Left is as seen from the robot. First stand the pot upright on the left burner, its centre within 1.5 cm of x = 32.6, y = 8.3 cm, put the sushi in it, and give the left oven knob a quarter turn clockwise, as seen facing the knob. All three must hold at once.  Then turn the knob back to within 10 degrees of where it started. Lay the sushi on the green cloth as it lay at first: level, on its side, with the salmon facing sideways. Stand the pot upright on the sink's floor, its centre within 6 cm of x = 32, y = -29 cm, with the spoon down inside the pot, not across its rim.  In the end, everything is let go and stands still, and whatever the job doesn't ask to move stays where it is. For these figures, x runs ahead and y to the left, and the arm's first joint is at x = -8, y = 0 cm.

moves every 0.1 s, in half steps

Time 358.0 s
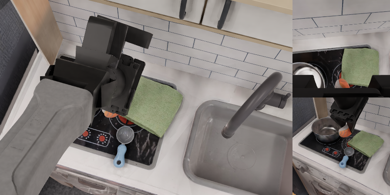C570 R488670311519588543592498462029

R574490483509504498490
R563492484508502500490
R550510496508500500490
R533524510506498499490
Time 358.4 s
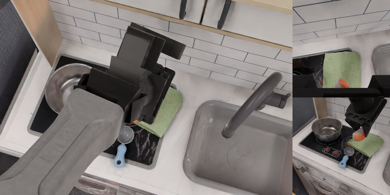C570 R500670308524586544589498455029

R519532515504496501490
R509544514501494502490
R500548510499494504490
R498544508500492502490
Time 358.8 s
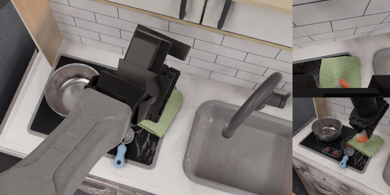C570 R502675311524586546589499455029

R497538505500494502490
R495530503500494502490
R494528501499494504490
R494528499499494504490
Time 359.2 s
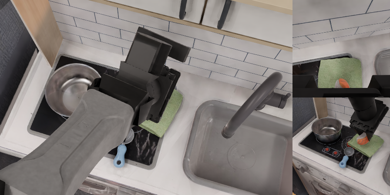C570 R503677312524585546590499455029

R493532496497494503490
R491536494497494503490
R493532494497494503490
R493526494497494503490
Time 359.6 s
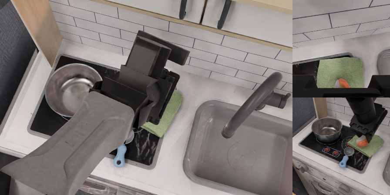C570 R503680312524585546590499456029

R493520496497494503490
R493516496497494503490
R493516494497494503490
R494516492497494503490
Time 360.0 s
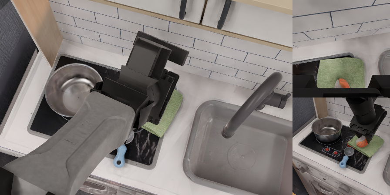C570 R502681312523585547590499457029

R495512495
R499506498
hold
hold
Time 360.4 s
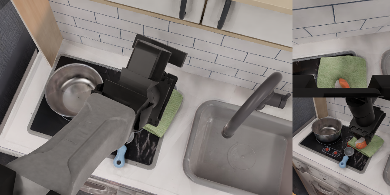C570 R502682311521586547591500459029

hold
R500500500498502500520
R500500498498502500520
R500500498498502500516
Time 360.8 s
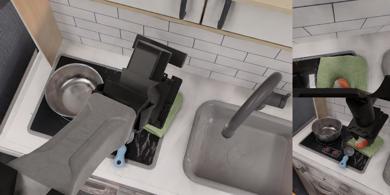C570 R502683311521586546591500459050

hold
R500496500
R500496500
R500496502
R500496500
R500480500
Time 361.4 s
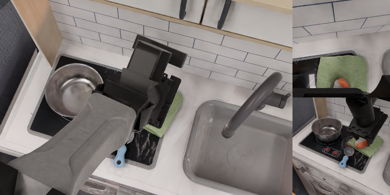C570 R502683311521586546591500459047

R500464498
R492444482498496500500
R483428467498492500500
R470438446493484503491
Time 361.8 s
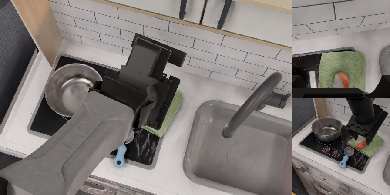C570 R500678308520588544591499459045

R458460433491478504491
R453490423485476505495
R455510430484478506506
R461510439486480507491
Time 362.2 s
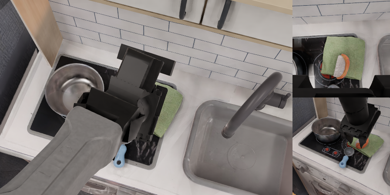C570 R496676299515591539594498467035

R468500451491482504494
R471492458495482503500
R474490463497484503500
R476494470497486503500
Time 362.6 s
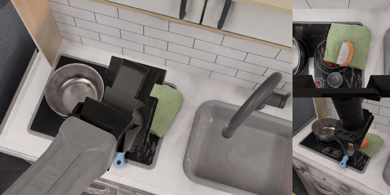C570 R493676293512593536596499473031

R477496474497488503500
R479496476497488503500
R479494476500490502500
R478492478500490502500
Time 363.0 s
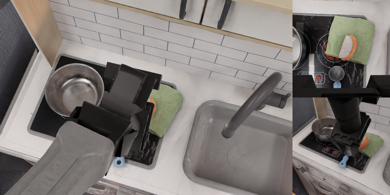C570 R491677290510594534597499475031

R478492478500490502500
R483492486501490502500
R486494490501492502500
R487494493501494502500
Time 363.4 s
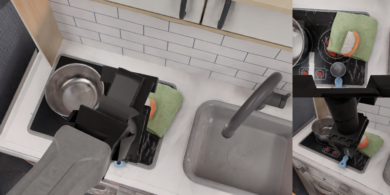C570 R490677288509594533597499477031

R489494495502494500500
R489494495504494501500
R489492495504494501500
R490492498
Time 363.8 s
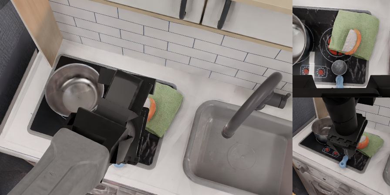C570 R489676287508594534598500479031

R496494501
hold
hold
hold
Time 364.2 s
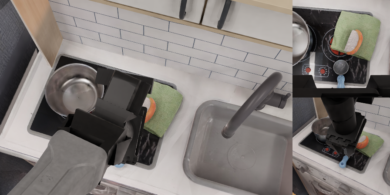C570 R489676287507594535598500480031

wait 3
R502510509
R503520515
R504534517
R504548517
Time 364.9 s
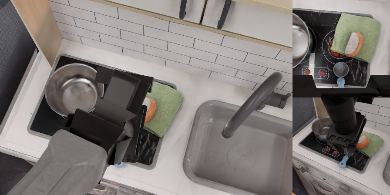C570 R489677289507593536598500480031

R502558511
R502556509
R502538511
R503524513
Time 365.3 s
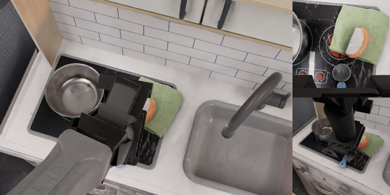C570 R488683289507594535598500481031

R505514512
R504514509
R503514505
R501516502
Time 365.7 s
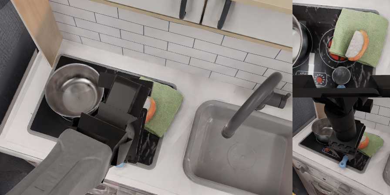C570 R489684290507593536598500481031

R501514502498502501477
R502508500498502500477
R500502500498502500490
R502502500498502500493
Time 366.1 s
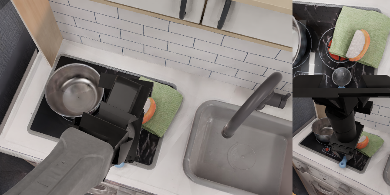C570 R489685290507593535598500481015

R502502500498502500493
R500502502500502500493
hold
hold
R500484500
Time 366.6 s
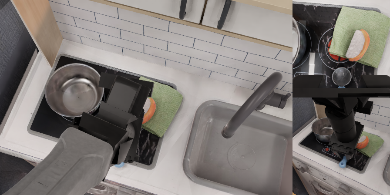C570 R489685290507593535598500480015

R500468500
R500424500
R500382500
R500392500
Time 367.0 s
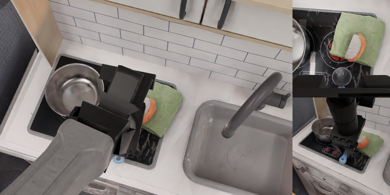C570 R489677292507594535598501480015

R497420493
R492462480
R490484473493498503490
R492484480
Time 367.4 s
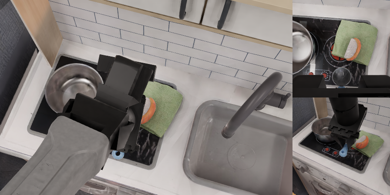C570 R489672291506594534598501480015

R496482489
R500482498
R503488503
R503494505
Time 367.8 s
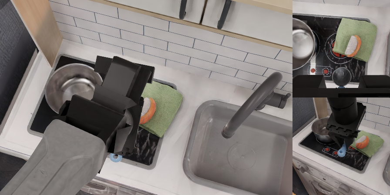C570 R488670290506594534598501480015

R503498505
R503498505
R503498505
R503498505
R503498505
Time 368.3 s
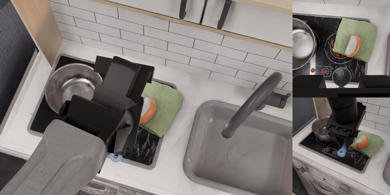C570 R488670290506594534598500480015

R503500505
R503498505
R503498505
R503500505
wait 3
R486500517500510500490
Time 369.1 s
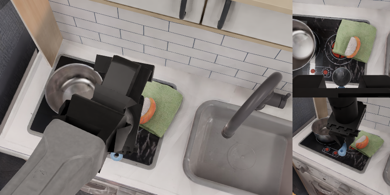C570 R489670290507593535598500480015

R467498533502518499490
R450498554502528499490
R440504564502536500490
R450508556502540500490
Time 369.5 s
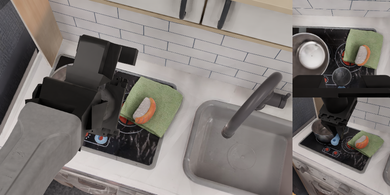C570 R480668299511592537596499473015

R453510552502544500490
R453510552502546499490
R455510549500544498490
R451514550500544500490
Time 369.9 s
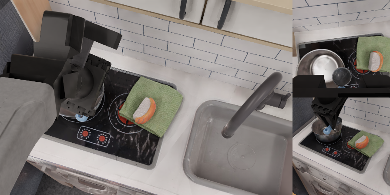C570 R472667309518591538591500458015

R452516548498546500490
R458520537496542499490
R469542519494534499490
R482560500492528500490
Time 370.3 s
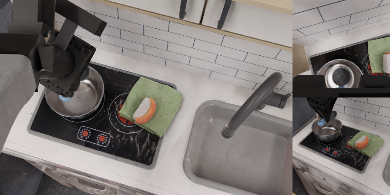C570 R465668318524590538584501446015

R494568492492522500490
R497568493492516500490
R498564489494512499490
R498560489494508499490
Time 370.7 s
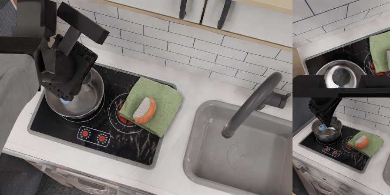C570 R464674318526590535580500440015

R497554487494506499490
R498544489494506499490
R498542489494504499490
R497544487494504501490
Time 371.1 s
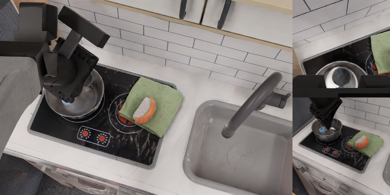C570 R465677319527590536580500440015

R497548485492504500490
R496552481492504500490
R496548481492504500490
R496540481492504500490
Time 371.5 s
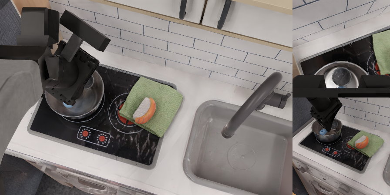C570 R465680318527590536580500440015

R497534485492504500490
R497532485492504500490
R498530483492504500490
R498530483492504500490
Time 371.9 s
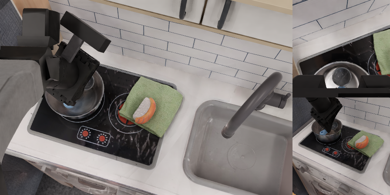C570 R465681319527590535579500439015

R497526485494502501490
R497518487
R499508494
hold
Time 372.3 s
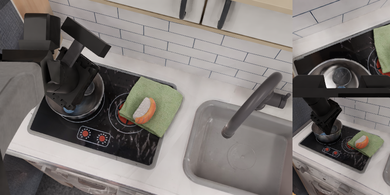C570 R464684317527591533579499439015

hold
R499502498500500500514
R500502498500500500514
R500502498500500500513
hold
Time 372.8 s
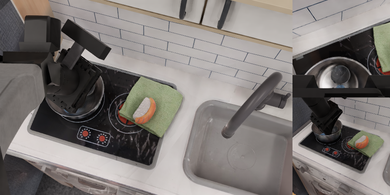C570 R464685316527591532579498438027

R499494504
R499494504
R499494504
R499494504
R500480502
R498464501
R496438499
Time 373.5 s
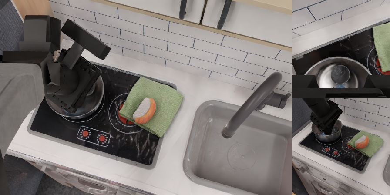C570 R464684316527591531579498439027

R495414497
R512404476510500502506
R527404455518502504506
R537434449518502504506
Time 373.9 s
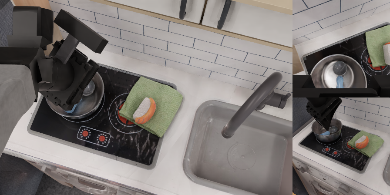C570 R465672313527589537578502438033

R537470455513500505500
R530496476509496504500
R518504486509494504500
R512494493511494505500
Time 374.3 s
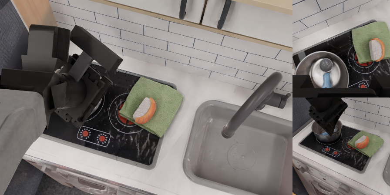C570 R470673307526589537577504436034

R513484497514494503500
R516480500516494504500
R517482498514494503500
R513486497512494503500
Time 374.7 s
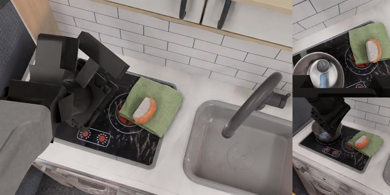C570 R472673306525588541577508437034

R506486499510494502500
R501486502508494502500
R501484502508496502500
R502484500506496501500
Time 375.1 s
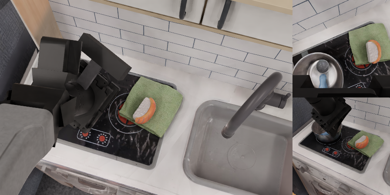C570 R472673306524587543578509438034

R502484500506496501500
R502486499
R500492500
R500500498
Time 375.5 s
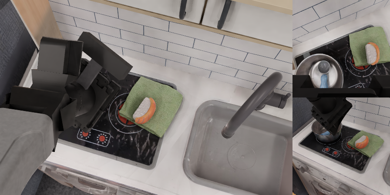C570 R473670306524586545578511439034

R499504498
R500504498
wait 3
R508512510
R514522520
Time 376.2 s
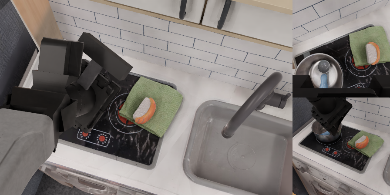C570 R473671307523586546578511439034

R519540531
R518556535
R511556533
R503548530
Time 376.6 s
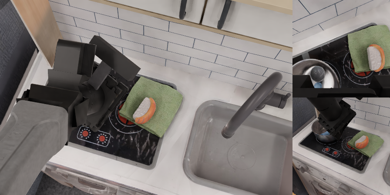C570 R476679309523587544578510438034

R501530523
R499520514
R497518505
R498518501
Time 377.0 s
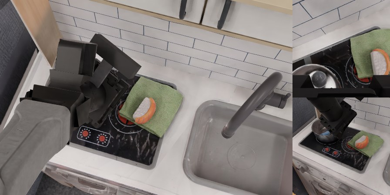C570 R476679312524585547578512439034

R496518499
R497518497
R495516497496500501466
R497510497496500501466
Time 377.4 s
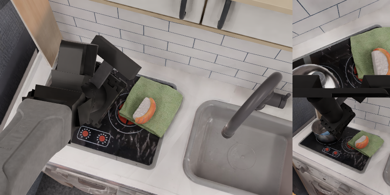C570 R476681312524586545578511439013

R498504500498500500479
hold
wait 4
R500488498
R500474498
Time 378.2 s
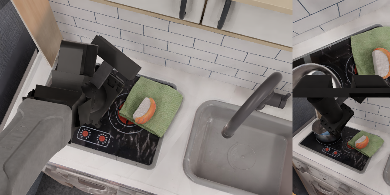C570 R476682311523586545578511439005

R504444484
R506412475
R505416481
R503424495509500498496
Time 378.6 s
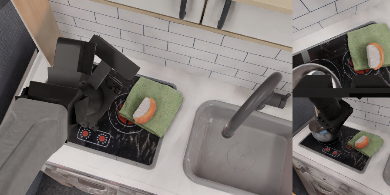C570 R475676308523588542578509438005

R505446505511500498496
R505464503506500499496
R505466503506500499496
R506464508509500498496
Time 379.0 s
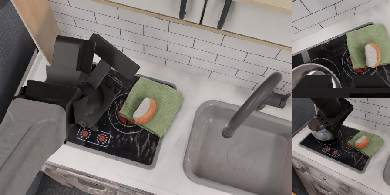C570 R476675307523588541578508438005

R505464512511500498496
R503468513511500498496
R502480511506500499496
R501496504
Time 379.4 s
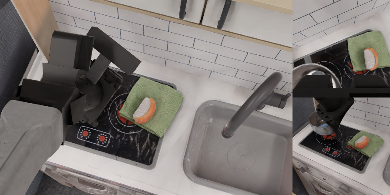C570 R476670309524586545578511439005

R500506498
R499508498
R499508498
R499508498
R499508498
R499506498
R499506498
R499506498
R499506498
R518506476
R537504455
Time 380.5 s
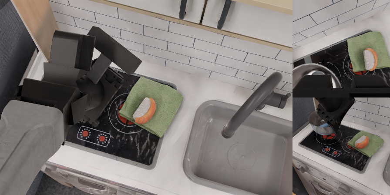C570 R477670308523586545578511438005

R556502435
R562490428
R558480436507494497496
R537480457507492497496
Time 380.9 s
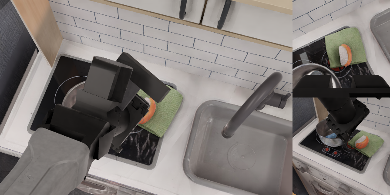C570 R489671296525587542576510435005

R537488457506490499496
R544492455504492499496
R552494447504492501496
R545492457504494499496
